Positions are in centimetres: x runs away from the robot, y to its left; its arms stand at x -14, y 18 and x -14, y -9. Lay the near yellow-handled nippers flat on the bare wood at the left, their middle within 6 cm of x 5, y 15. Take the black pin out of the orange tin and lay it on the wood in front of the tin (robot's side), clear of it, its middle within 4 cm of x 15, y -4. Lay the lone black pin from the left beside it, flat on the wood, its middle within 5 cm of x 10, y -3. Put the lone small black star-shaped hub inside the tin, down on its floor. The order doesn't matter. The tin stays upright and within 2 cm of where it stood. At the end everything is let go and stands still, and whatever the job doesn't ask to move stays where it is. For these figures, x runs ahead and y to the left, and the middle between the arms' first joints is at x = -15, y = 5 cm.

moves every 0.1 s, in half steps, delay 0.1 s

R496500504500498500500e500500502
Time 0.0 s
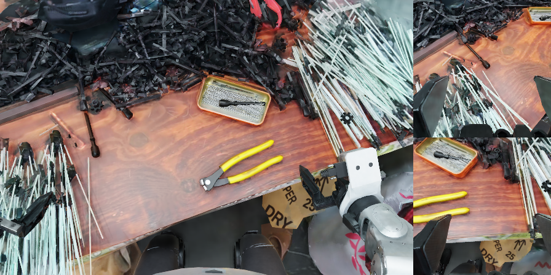C573 R550660291476563574596506526081e561643220 L433638277532557576593496464082e435638214

R485498510504492502500e501502508
R468496519505484507500e502502516
R451490529509476509500e505502527
R430488537511466511500e508502537
R415486539513458513500e509500545
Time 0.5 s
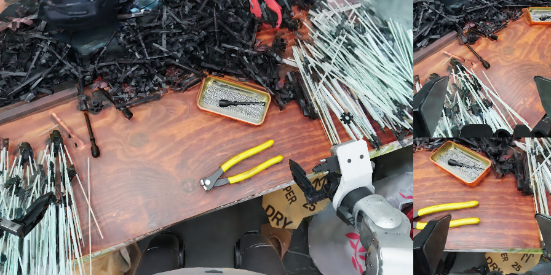C573 R544659295466558573593509536081e561644223 L433638277532557576593496464082e435638214

R402486536513452513500e509500551
R392486531513446511500e508496557
R383488522513440509500e507492563
R382494512512436505500e507488565
R385500500512434501500e505484567
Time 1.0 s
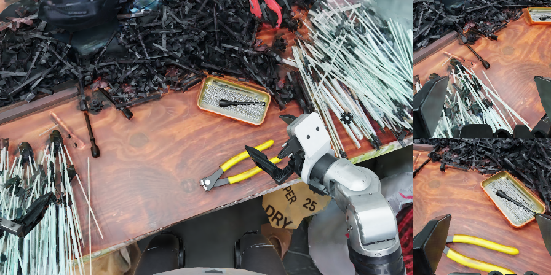C573 R521655303434547559571512570081e563643236 L433638277532557576593496464082e435638214

R393508487510432497500e505480567
R406516478511432491500e503474567
R421526470509432487500e501470566
R439536466510434481500e500466562
R462544464508436477500e500462560
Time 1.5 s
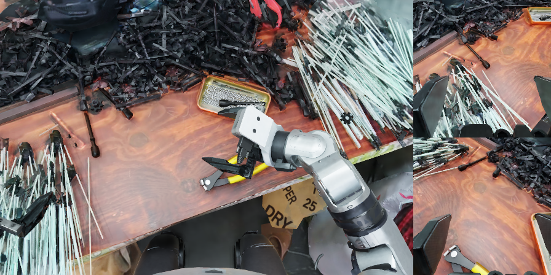C573 R500657299415547523528502596081e564638251 L433638277532557576593496464082e435638214

R483550466509440471500e498458556
R505552472507444469500e499456552
R524552478506448466500e497456546
R542550486506454464500e498456540
R555544492506460464500e498458534
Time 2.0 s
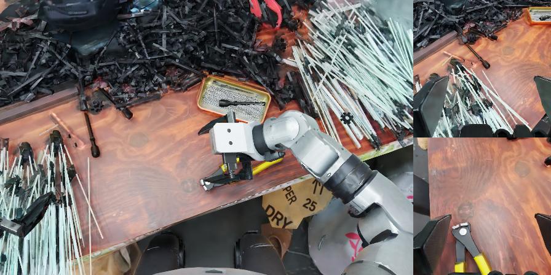C573 R499668292425565490484496599081e563629263 L433638277532557576593496464082e435638214

R562536498506466466500e499460528
R564526505505470468500e499464524
R559518510505476472500e498466520
R553510512504482476500e498472516
R543504513506488483500e501478510
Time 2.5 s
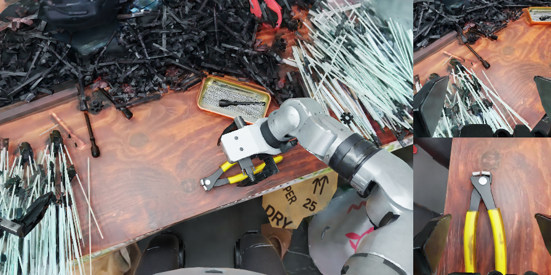C573 R512675291447581476459501591081e562622268 L433638277532557576593496464082e435638214

R529500513505492488500e501484506
R515494514505496494500e500490504
R505492515
R501490514
R499490514
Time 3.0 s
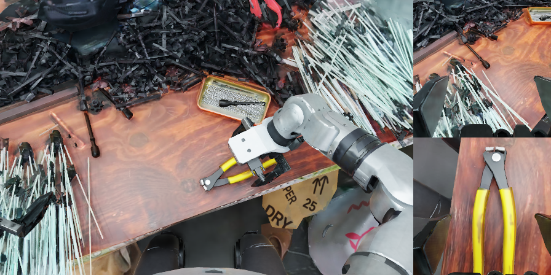C573 R517677291455585473454504589081e562620269 L433638277532557576593496464082e435638214

R497488514
R497488514
R497488514
R497488514
R497488514
R499490512
R499494508
R501496506
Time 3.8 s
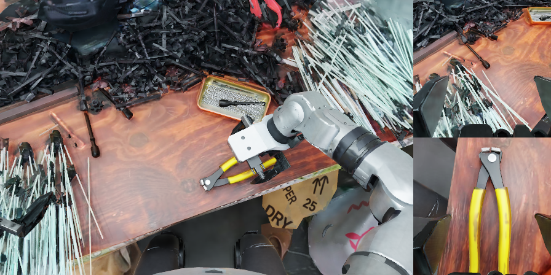C573 R516676292455585474454503589081e562619270 L433638277532557576593496464082e435638214

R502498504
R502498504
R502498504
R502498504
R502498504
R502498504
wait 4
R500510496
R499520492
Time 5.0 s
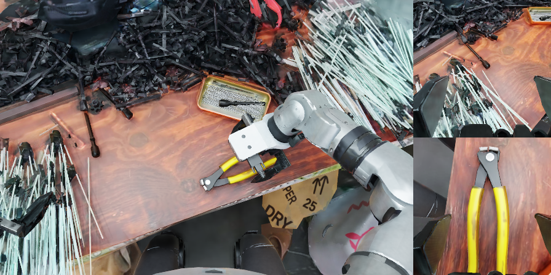C573 R517676293454585475455502589081e562619270 L433638277532557576593496464082e435638214

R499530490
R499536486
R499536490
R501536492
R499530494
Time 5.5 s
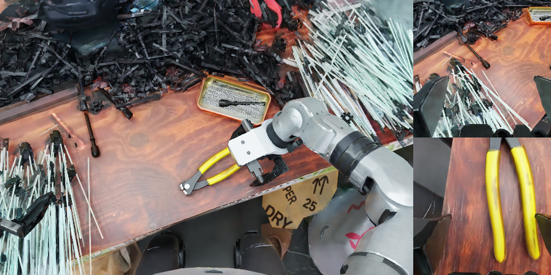C573 R517681292454585476455501589081e562622269 L433638277532557576593496464082e435638214

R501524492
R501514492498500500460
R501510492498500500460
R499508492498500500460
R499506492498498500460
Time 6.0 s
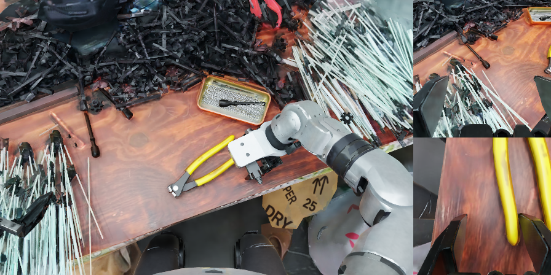C573 R517684292454585477455500590043e560623269 L433638277532557576593496464082e435638214

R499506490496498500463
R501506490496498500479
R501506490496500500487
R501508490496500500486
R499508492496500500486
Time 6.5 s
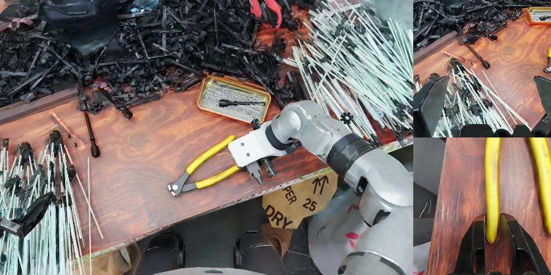C573 R517684292454585476455500589014e561623269 L433638277532557576593496464082e435638214

R501498492
R499490490
R499466490
R497444494
R488450497
R482470496499498506490
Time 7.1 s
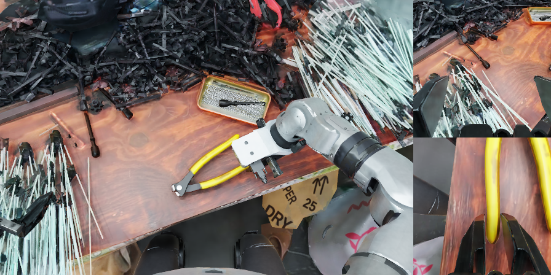C573 R519679292456586476456503590015e563621269 L433638277532557576593496464082e435638214

R486490497
R490492499
R490492501
R490492501
R490492501
R490492501
R490492501
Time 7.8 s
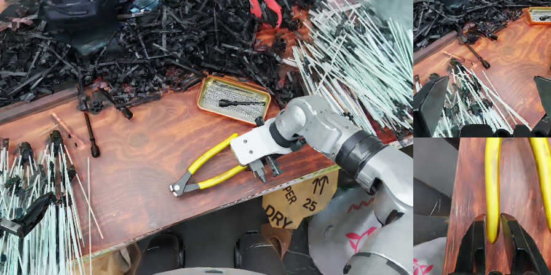C573 R518677291456586475455503589015e563619269 L433638277532557576593496464082e435638214

R490494501
R492496499
R494498499
R496498500
R496498500
R496498500
R496498500
hold
R480494496502494502490
R464490494502490502490
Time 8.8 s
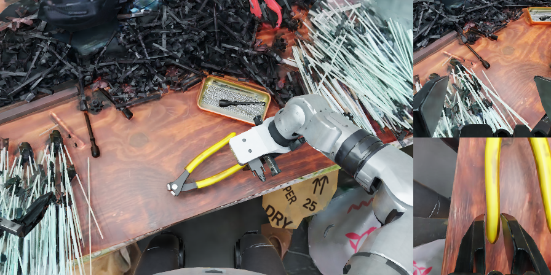C573 R517676291455585475455503589015e563619269 L433638277532557576593496464082e435638214

R441492492500486500490
R431498491498486498490
R448504493498488496490
R454518495501490494490
R448526497501488494490
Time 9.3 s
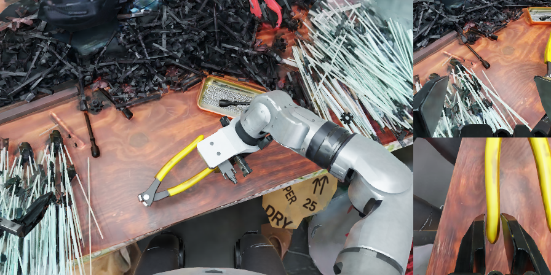C573 R503674289455584470445501584015e555620274 L433638277532557576593496464082e435638214

R456524495500490496490
R476528501502492496490
R491536505503494494490
R490540501502494496490
R500540502
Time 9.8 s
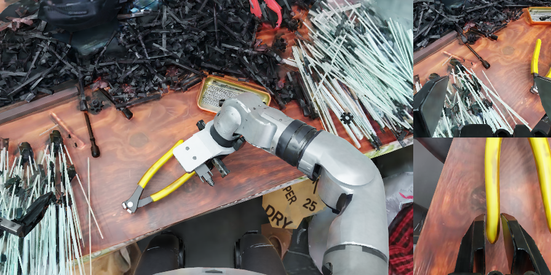C573 R494679289458584467439501579015e546623276 L433638277532557576593496464082e435638214

R508534503
R508526499
R506516497500498496515
R506512497500498496515
R506510497498498496513
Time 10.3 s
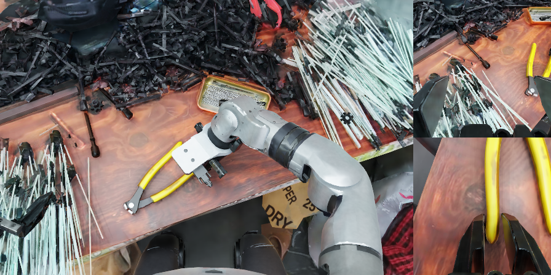C573 R493683289458585467439500579021e543625275 L433638277532557576593496464082e435638214

R510512499
R510512497
R510510497
R510510497
R510500497
R510488497
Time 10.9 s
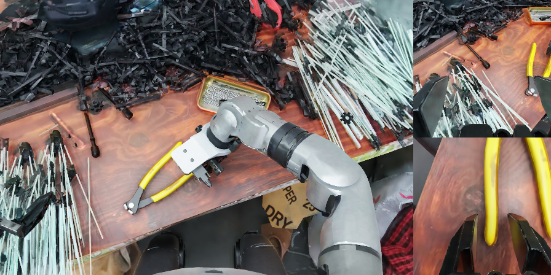C573 R493683289458584467438500579029e543625275 L433638277532557576593496464082e435638214

R510464497
R508446497
R507462495
R505486492
R507504495
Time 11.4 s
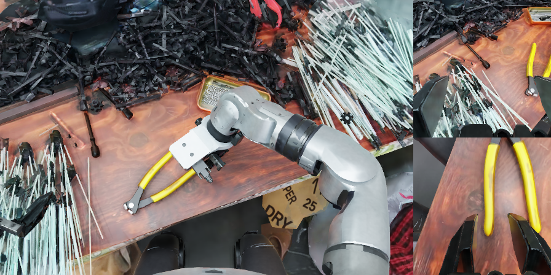C573 R493674289458585467438500578029e546621277 L433638277532557576593496464082e435638214

R510506499
R510508501498504496500
R510508501
R510508499
R510508499499502494500
R510510499
R508510499
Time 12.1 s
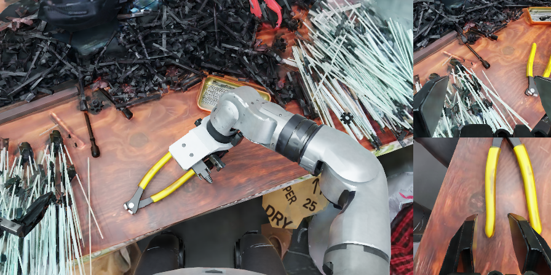C573 R493674289458585467438500578029e547621277 L433638277532557576593496464082e435638214

R508510499
R508510499
R508510499
R508510499
R508510499
R508508499
R506508501
R504506500
